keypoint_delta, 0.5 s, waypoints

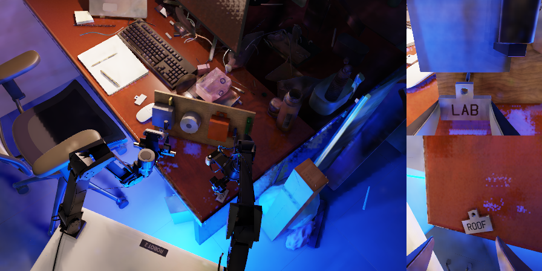R 68 1163 485, -34 94 -5, 69 29 66, 73. L -173 1201 710, 26 20 94, 96 1 -27, 55. Camera 1244, 0 86 51, 100 0 0

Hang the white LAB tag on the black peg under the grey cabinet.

R480519480558533497531490540 L501500500460499511540499489
